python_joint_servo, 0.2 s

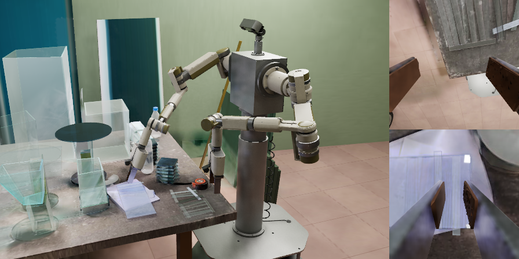R joints -23 106 -35 -127 -59 -119, 674 3 45, 40 6 -91, -1 -100 -7, 23. L joints 13 31 -111 102 -81 138, 369 348 129, 3 0 -100, -19 -98 -1, 84. Camera 945 1676 913, -32 -88 -34, -94 34 0
right.servo_j([-0.395, 1.846, -0.611, -2.219, -1.036, -2.069])
right.gripper.move(0.023)
left.servo_j([0.227, 0.547, -1.938, 1.774, -1.416, 2.405])
left.gripper.move(0.084)

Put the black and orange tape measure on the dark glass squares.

right.servo_j([-0.307, 1.758, -0.787, -2.171, -1.139, -2.025])
right.gripper.move(0.022)
left.servo_j([0.263, 0.702, -1.948, 1.845, -1.397, 2.453])
